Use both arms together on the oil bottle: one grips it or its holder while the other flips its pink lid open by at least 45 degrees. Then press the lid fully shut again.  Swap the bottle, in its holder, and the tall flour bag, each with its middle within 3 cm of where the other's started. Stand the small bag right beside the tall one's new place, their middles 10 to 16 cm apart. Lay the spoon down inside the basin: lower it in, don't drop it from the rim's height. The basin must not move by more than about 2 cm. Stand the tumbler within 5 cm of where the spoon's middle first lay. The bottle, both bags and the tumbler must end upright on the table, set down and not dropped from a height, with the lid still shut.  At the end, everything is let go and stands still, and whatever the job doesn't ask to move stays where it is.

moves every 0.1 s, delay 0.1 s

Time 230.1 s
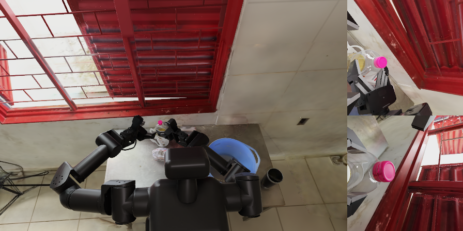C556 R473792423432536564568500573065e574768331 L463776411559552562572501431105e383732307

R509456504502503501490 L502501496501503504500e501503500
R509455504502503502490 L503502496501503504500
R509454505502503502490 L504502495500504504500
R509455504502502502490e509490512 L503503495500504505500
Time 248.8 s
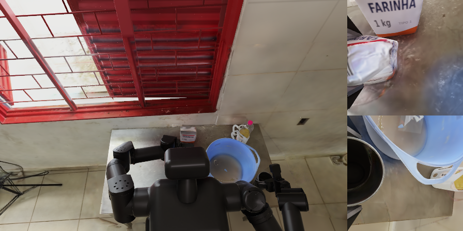C556 R627818344488582556598499522089e607739241 L502836403515594530481532407090e431750345

R500500500500500500460 L499500501500500500506
R500500500500500500460
R500500500500500500460
hold
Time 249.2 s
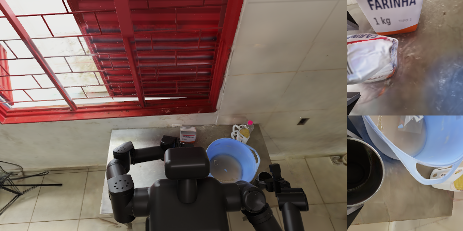C556 R627818344488582556598499522089e607739241 L502837403515594529481532407095e430750345

L497486497
L495473492
L495466491
L496466491
L493466492
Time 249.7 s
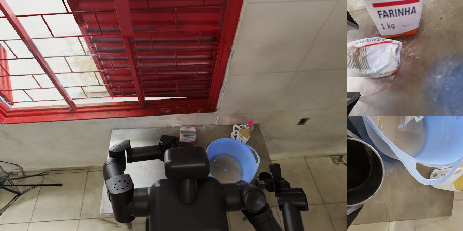C556 R627818344488582556598499522089e607739241 L500825399514595529481531407095e425746345

L491466493
L484469496499499498500
L479472497498497497500
L471479501497496497500
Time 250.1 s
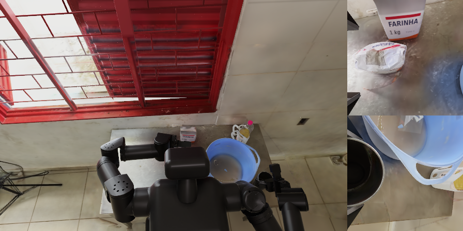C556 R627818344488582556598499522089e607739241 L494813396516595528484530406095e417741344

L469483502497496496500
L466486505497495496500
L467487503496496496500
L466488503496496496500
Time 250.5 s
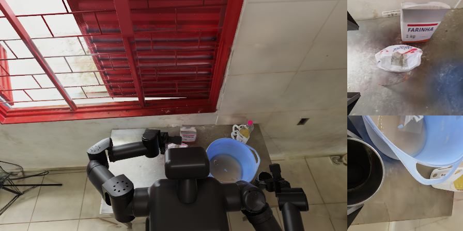C556 R627818344488582556598499522089e607739241 L481806396520595524490526404095e405736339

L466488504497495496500e475495479
L466489503496495496500e477496479
L467490502496495496500
L465489504496495496500
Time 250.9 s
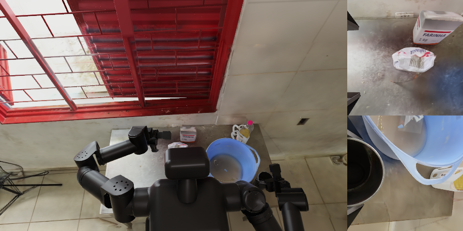C556 R627818344488582556598499522089e607739241 L468801397525595520498521402095e396733331

L465489504496495496500
L464489504497495497500
L465489503496495496500
L465489504496495496500
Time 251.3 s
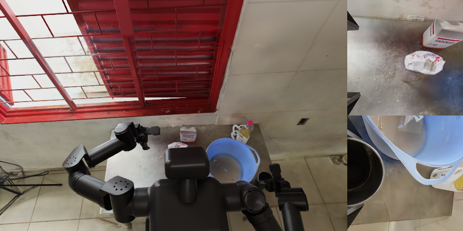C556 R627818344488582556598499522089e607739241 L455797398530594516505515401095e389728324

L465489505496495497500
L465489504496495497500
L465488504497495496500
L465487505497495496500
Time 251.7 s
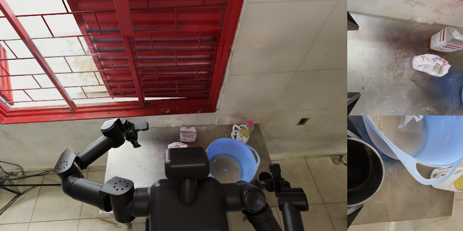C556 R627818344488582556598499522089e607739241 L441792399534593513512509401095e385724319

L466488504496495497500
L479493503498496498500
L482493504499497498500
L482493502498498497500
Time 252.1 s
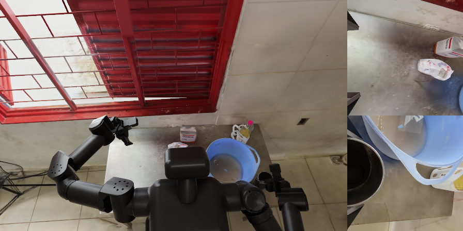C556 R627818344488582556598499522089e607739241 L430788400538592510517504402095e382721315

L479492503498497498500
L487495503
L490495502500498499500e500503497
L490496501499498498500e499503497
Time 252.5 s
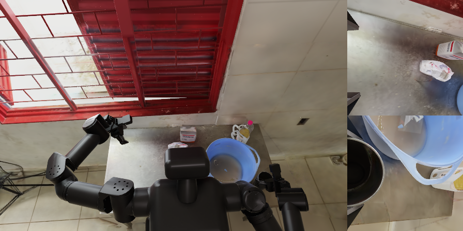C556 R627818344488582556598499522089e607739241 L425786401539591510519503402095e382720314

L490499500
L492499500
L494498500499499499500
L494498501
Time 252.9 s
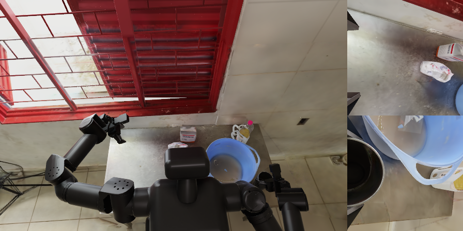C556 R627818344488582556598499522089e607739241 L422785401540591509521501402095e382720313

L495497501
L495497501499499499500
L495497501
L497498501
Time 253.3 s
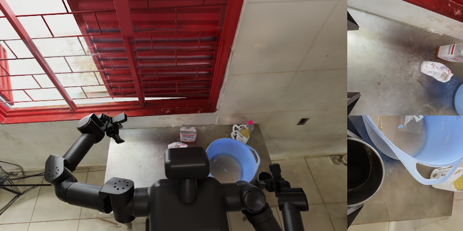C556 R627818344488582556598499522089e607738241 L419784401541591509522499403095e381720313

hold
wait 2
R502484499
R503467498
R505452498501497500490
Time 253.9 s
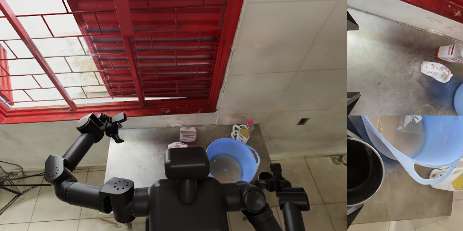C556 R627811344487582556598500522089e608736240 L419784401541591509522499402095e381720313

R504445497500495500490
R506441498500494498490
R505440500500493498490
R501441500500493498490e505487499
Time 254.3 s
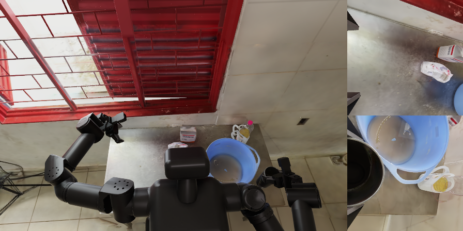C556 R628788343481582555595502531089e610728238 L419784401541591509522499402095e381720313

R496441502501493498490e506491501
R485453507501494498490
R477466509501494498490
R470479511501493499490
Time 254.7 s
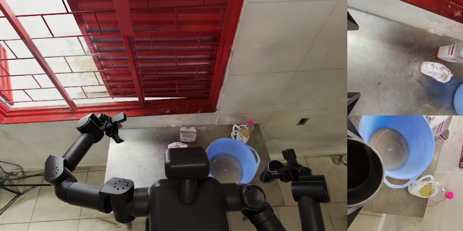C556 R621770344477582553592500539089e613725239 L419784401541591509522499402095e381720313

R470488512501495499490
R468494513500495500490
R466496513500495500490
R465498513501495500490
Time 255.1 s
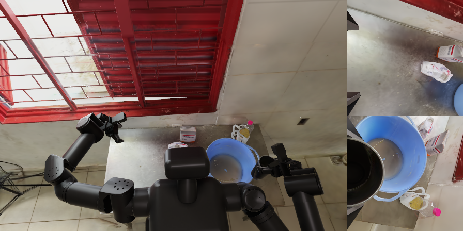C556 R608767349474582551589501545089e617729245 L419784401541591509522499402095e381720313

R465498513501495500490
R466498512501496500490
R466497513502496499490e516512529
R466497514502495500490e517512535
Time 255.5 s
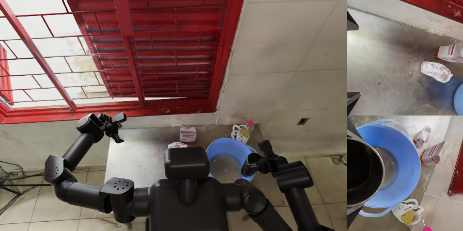C556 R594767353471582550586500550089e622736256 L419784401541591509522499402095e381720313

R468498513500495500490
R466497514501495500490
R468495516502496499490e523486534
R468498514501496500490e525467525
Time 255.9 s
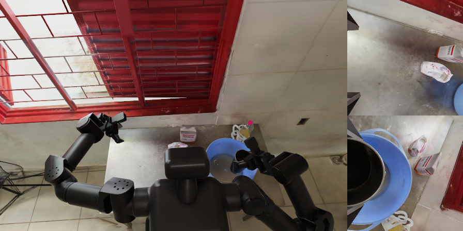C556 R579766358468581549583499555089e629736270 L419784401541591509522499402095e381720313

R468502510499495500490
R467504506498495500490
R467503506498495500490
R467503506498495499490e515467538
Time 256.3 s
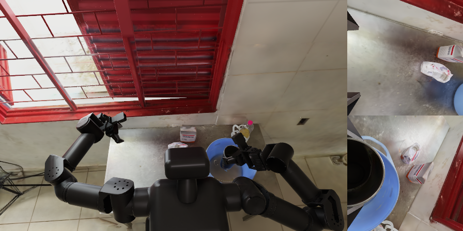C556 R565766362465581547580500560089e637723283 L419784401541591509522499402095e381720313

R466503506499496499490
R466503505499495500490
R465503503499495500490
R466502503499495499490
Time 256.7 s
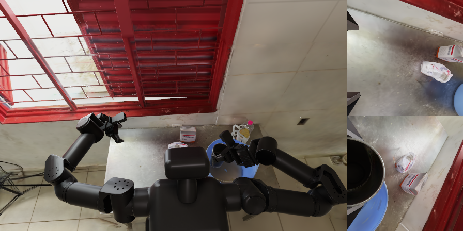C556 R551766365462581545577500564089e639709300 L419784401541591509522499402095e381720313

R465503501499494499490
R466502502499495499490
R466503500499495499490
R466503500500495499490
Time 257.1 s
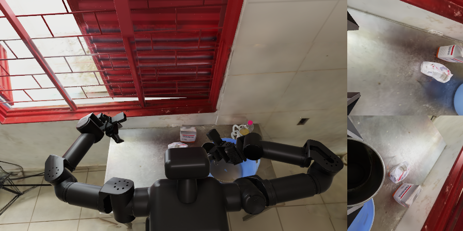C556 R536766366459581542572500569089e634695320 L419784401541591509522499402095e381720313

R465502499499495499490
R465501498499495499490
R465501498500495499490
R464501495500495500490
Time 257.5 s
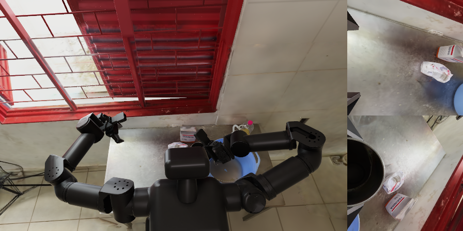C556 R522766365458582539568500573089e623686337 L419784401541591509522499402095e381720313

R464501494501495500490
R464501494500495500490
R464501494500496500490
R464502496501496500490
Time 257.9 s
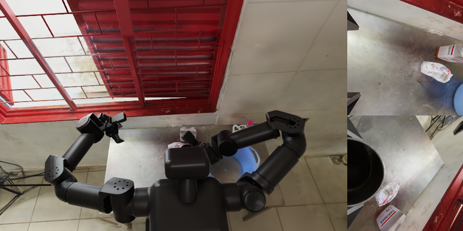C556 R507766363456582537564500577089e608683351 L419784401541591509522499402095e381720313

R464505495500495500490
R465509496500495500490
R466512497500495500490
R468516498500495500490
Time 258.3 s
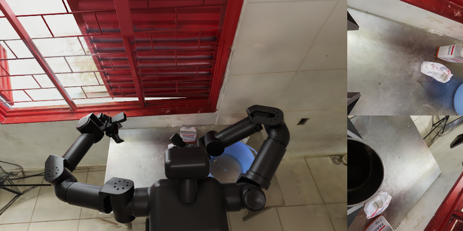C556 R493770360453582534559500581089e593684360 L419784401541591509522499402095e381720313

R469519500500495500490
R472522501500496500490
R473524502500496500490
R475527502499496500490
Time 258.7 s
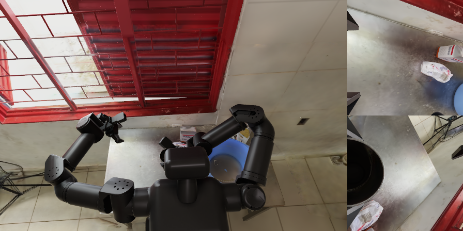C556 R481778361451582531553499585089e580690365 L419784401541591509522499402095e381720313

R477528502499496500490
R478528503500496500490
R477528503500496500490e481530505
R477528502500496500490e482533503
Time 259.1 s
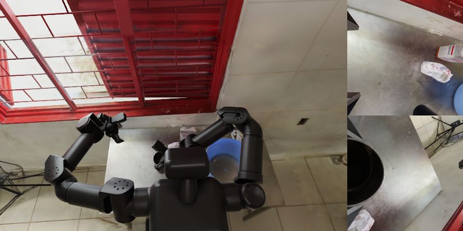C556 R472789362450582529548499588089e570698368 L419784401541591509522499402095e381720313

R476528501499496501490
R476527501499496500490
R478528503500497499490
R478528503500496500490e485534497
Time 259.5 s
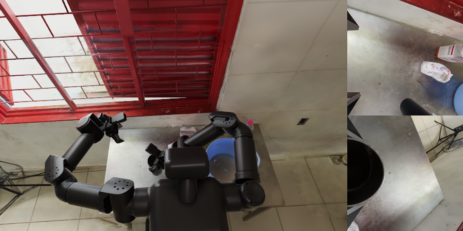C556 R462800363448582525543500590089e562709368 L419784401541591509522499402095e381720313

R480525502500496500490e490537495
R485517500
R489514499
R492514501500499500490
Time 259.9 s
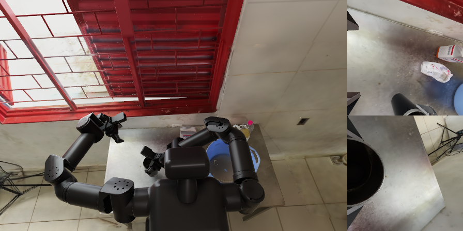C556 R456809363447582524540500592089e557719367 L419784401541591509522499402095e381720313

R494514501e500524494
R495511501500499500490e504526494
R496509500
R497507500
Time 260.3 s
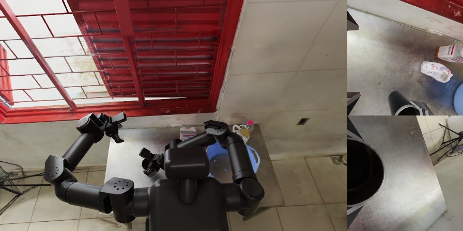C556 R454814364447582523539500592089e557726365 L419784401541591509522499402095e381720313

R499505500
R500505499e505515495
R500506500e506518494
R499506500
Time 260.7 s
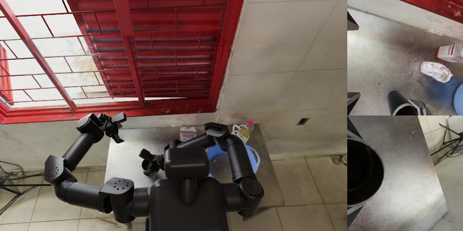C556 R454816363447582523538499592089e557729364 L419784401541591509522499402095e381720313

R499505501
R500503501
Re504509497
Re504508497
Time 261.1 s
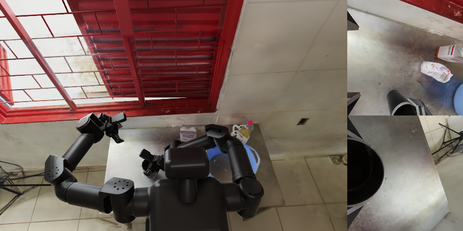C556 R454817363447582523538499592089e558732363 L419784401541591509522499402095e381720313

hold
hold
hold
R501500501500500500518
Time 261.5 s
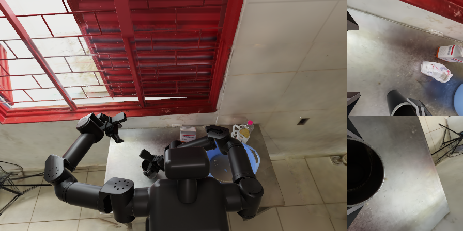C556 R453817363447582523539500592089e558734362 L419784401541591509522499402095e381720313

R501500501500500500518
R500500501500500500516
R500500500500499500505
hold
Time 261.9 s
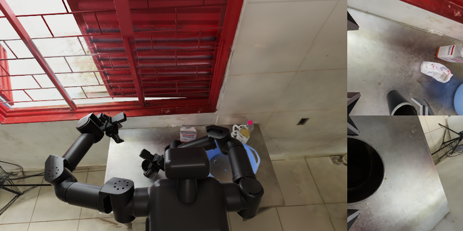C556 R454817363447582522538500592107e559733362 L419784401541591509522499402095e381720313

hold
hold
R507484497
R513468494
R516455493
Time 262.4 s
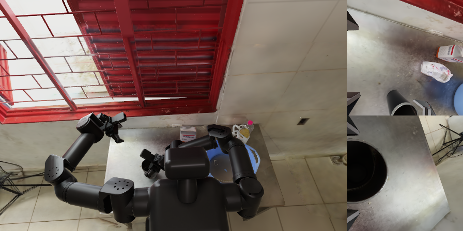C556 R457812362447582522538500592107e562731363 L419784401541591509522499402095e381720313

R519450492e528483505
R518453494e526485503
R515457494
R508475497
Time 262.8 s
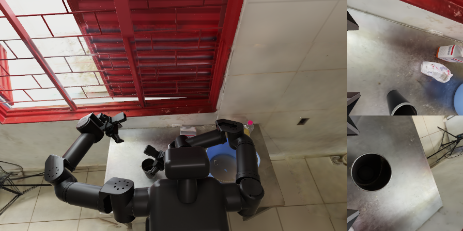C556 R465793359447582522538500592107e571725365 L419784401541591509522499402095e381720313

R501491500
hold
hold
hold
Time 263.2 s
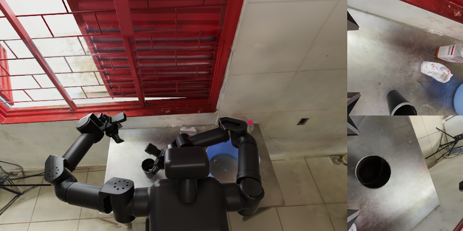C556 R465791359447582522538500592107e573722366 L419784401541591509522499402095e381720313

hold
hold
hold
hold
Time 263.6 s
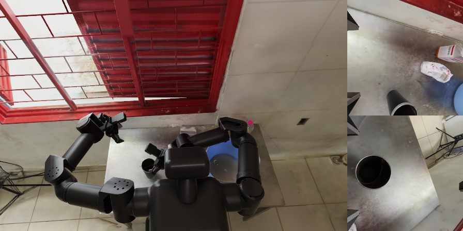C556 R465791359447582522538500592107e573722366 L419784401541591509522499402095e381720313

hold
hold
hold
hold
